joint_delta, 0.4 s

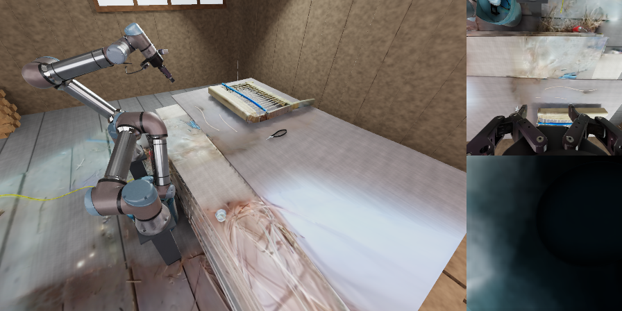R joints 151 -17 138 -184 -91 112, -32 -66 -211, -21 -41 -89, 71 56 -42, 32. L joints 72 -125 113 -103 -81 -14, 380 344 522, 47 2 -88, 0 100 2, 88. Camera 60 -872 919, 41 64 -65, 84 -54 0

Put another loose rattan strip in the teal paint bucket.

R504306553632500497499
